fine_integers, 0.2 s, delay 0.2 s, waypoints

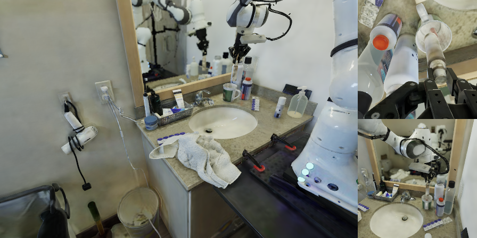R 632 -278 263, 24 -9 -97, 34 94 0, 22. Camera -103 602 523, 73 -45 -52, -54 -84 -3
63218,-27792,26291,5032,28467,-666,2196

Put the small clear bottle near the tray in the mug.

63840,-28252,26169,4854,28432,-731,4
